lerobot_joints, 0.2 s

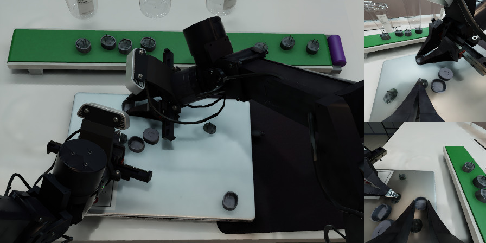R joints 25 128 90 -16 -47 -49, 410 41 39, 1 83 -55, 100 -1 0, 27. L joints -43 101 33 40 -20 -11, 347 66 38, 83 -29 -48, -33 -94 2, 1. Camera -2 -4 724, 48 -5 -87, -2 -100 5
{"right_j1.pos": 25.4, "right_j2.pos": 128.3, "right_j3.pos": 89.6, "right_j4.pos": -16.1, "right_j5.pos": -46.5, "right_j6.pos": -48.7, "right_grip.pos": 31, "left_j1.pos": -42.8, "left_j2.pos": 100.6, "left_j3.pos": 32.5, "left_j4.pos": 39.6, "left_j5.pos": -20.4, "left_j6.pos": -10.6, "left_grip.pos": 1}

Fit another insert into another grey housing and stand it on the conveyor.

{"right_j1.pos": 25.4, "right_j2.pos": 128.4, "right_j3.pos": 89.7, "right_j4.pos": -16.1, "right_j5.pos": -46.5, "right_j6.pos": -48.9, "right_grip.pos": 0, "left_j1.pos": -42.8, "left_j2.pos": 100.6, "left_j3.pos": 32.5, "left_j4.pos": 39.6, "left_j5.pos": -20.4, "left_j6.pos": -10.6, "left_grip.pos": 0}
